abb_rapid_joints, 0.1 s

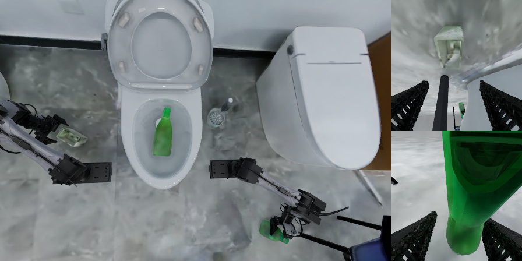R joints -121 184 110 7 63 63, -369 -633 146, -86 31 -41, 33 94 2, 76. L joints 48 149 70 -30 6 -9, 198 497 196, -13 -33 -94, 85 -53 6, 94. Camera 2 3 1309, 18 -16 -97, -3 -99 16
T_ROB_R: MoveAbsJ [-120.9,183.9,109.7,7.4,62.9,63.4], vmax, fine, tool0;
T_ROB_R: g_MoveTo 76.3;
T_ROB_L: MoveAbsJ [48.2,149.5,70.1,-29.7,6.2,-8.9], vmax, fine, tool0;
T_ROB_L: g_MoveTo 93.5;

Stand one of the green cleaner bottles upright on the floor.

T_ROB_R: MoveAbsJ [-120.3,184.8,108.2,8.6,65.4,64.7], vmax, fine, tool0;
T_ROB_R: g_MoveTo 93.7;
T_ROB_L: MoveAbsJ [40.5,136.0,59.9,-31.3,7.1,-11.6], vmax, fine, tool0;
T_ROB_L: g_MoveTo 93.7;
